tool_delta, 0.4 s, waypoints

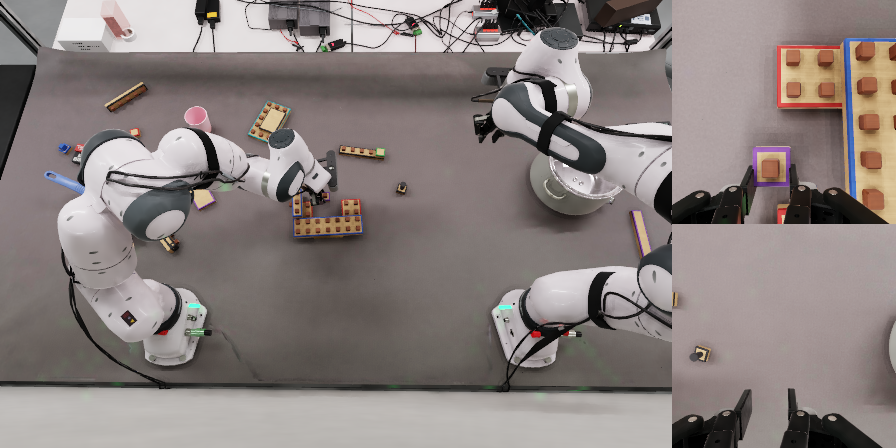R 404 924 583, -3 100 1, 100 3 -1, 34. L -61 1176 523, 24 97 -3, 6 -4 -100, 31. Camera 1214, -1 94 34, 100 1 0

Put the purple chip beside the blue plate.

R504505507498498500499 L505490505504501500469
